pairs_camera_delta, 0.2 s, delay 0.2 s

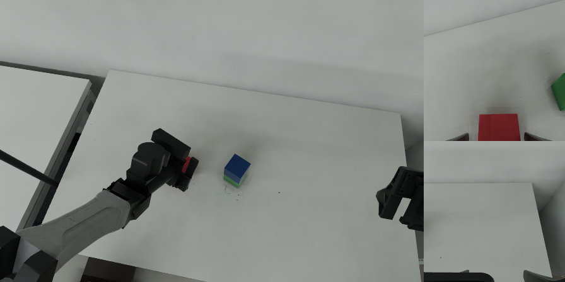R 369 117 532, 15 -36 92, 98 17 -9, 74. L -87 71 772, 46 -34 82, 82 51 -25, 74. Camera 767, -1 -43 -90

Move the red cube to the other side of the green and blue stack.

R: position x=+0 y=+0 z=+0 rotation rx=-0.1 ry=+0.1 rz=+0.1 grip=-1 | L: position x=+2 y=+3 z=+6 rotation rx=-0.4 ry=-0.2 rz=-0.1 grip=-1
